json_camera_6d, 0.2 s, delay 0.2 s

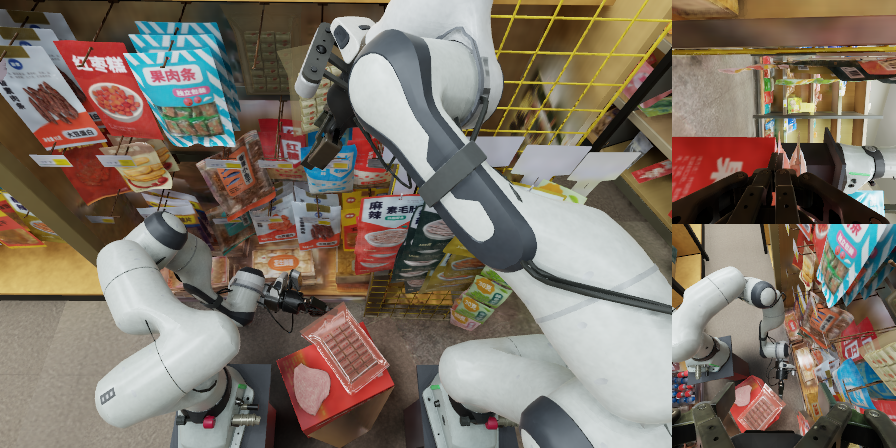R -40 -134 694, -50 35 79, 21 -84 50, 88. L -7 290 1331, 97 22 -12, 1 -51 -86, 2. Camera 1682, 1 -51 -86
{"right": {"position": [-0.040, -0.134, 0.694], "rotation": [-0.841, -0.415, -0.348, 0.207, -0.840, 0.502], "gripper": 0.088}, "left": {"position": [-0.007, 0.290, 1.331], "rotation": [0.251, -0.829, 0.500, 0.013, -0.513, -0.858], "gripper": 0.002}}

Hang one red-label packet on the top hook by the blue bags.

{"right": {"position": [-0.040, -0.134, 0.694], "rotation": [-0.841, -0.415, -0.347, 0.207, -0.840, 0.501], "gripper": 0.088}, "left": {"position": [-0.008, 0.278, 1.338], "rotation": [0.242, -0.832, 0.500, 0.010, -0.513, -0.858], "gripper": 0.018}}
